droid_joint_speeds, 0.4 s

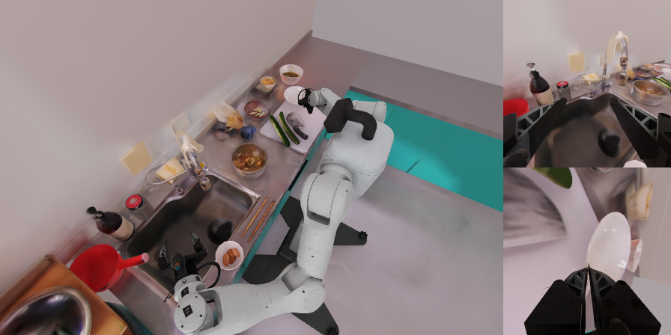R joints -109 -54 121 -103 -55 27 57, 366 -597 81, 50 -50 -71, 51 -49 71, 3. L joints 109 -47 -148 -86 -23 22 -82, 356 501 264, 82 -49 -29, -51 -86 1, 82. Camera 24 552 993, 31 -48 -82, -84 -54 -1

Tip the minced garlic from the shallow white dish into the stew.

[-0.01, -0.02, 0.03, 0.01, 0.03, 0.01, 0.01, 1.00, 0.00, 0.00, 0.00, 0.00, 0.00, 0.00, 0.00, 0.00]
